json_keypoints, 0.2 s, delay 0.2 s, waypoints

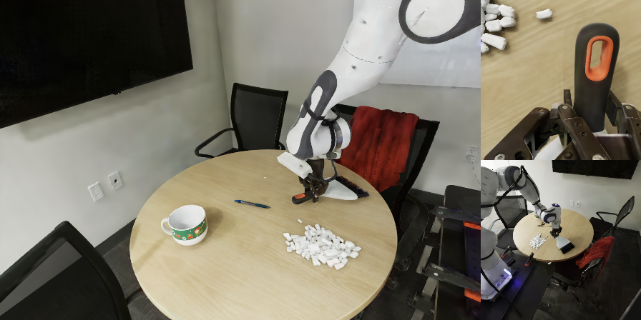R 561 -168 40, -2 3 -100, 87 -50 -3, 39. Camera 296 573 640, 53 -69 -49, -82 -56 -10
{"arm": {"points": [564.3, -171.3, 160.2, 535.7, -153.3, 41.3, 587.2, -182.7, 39.2]}}

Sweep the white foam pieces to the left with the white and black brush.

{"arm": {"points": [568.3, -172.0, 135.0, 558.8, -164.4, 15.2, 576.5, -174.4, 14.9]}}
